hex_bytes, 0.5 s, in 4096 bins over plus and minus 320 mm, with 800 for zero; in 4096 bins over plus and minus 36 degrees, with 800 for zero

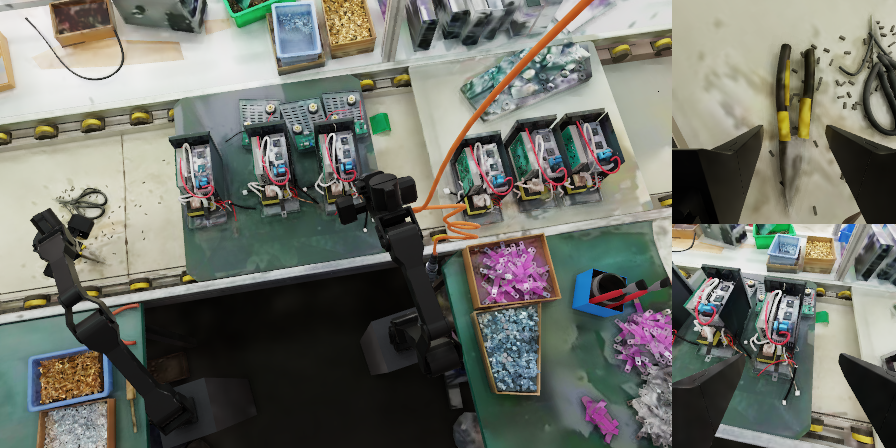R 76 1115 443, -23 66 72, 95 -2 32, 86. L -771 1415 371, -38 90 20, 34 -7 94, 58. Camera 1468, 0 95 30, 100 0 0

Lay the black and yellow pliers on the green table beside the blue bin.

8008008008008008000007F58088718008017FF533
